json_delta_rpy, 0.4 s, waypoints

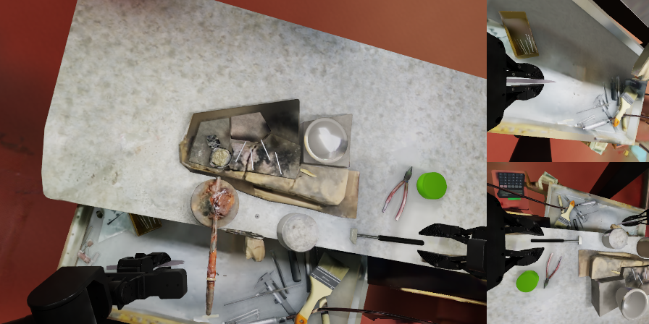R 318 -463 64, -1 26 -97, 100 7 1, 31. L 154 55 -162, 10 -40 -91, -97 -25 0, 11. Camera 310 72 743, 14 -17 -98, 19 -96 20

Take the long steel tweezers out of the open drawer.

{"left": {"position": {"x": 6.2, "y": 10.9, "z": 27.4}, "rotation": {"roll": -2.3, "pitch": 3.1, "yaw": 5.7}, "grip": 0.00}}
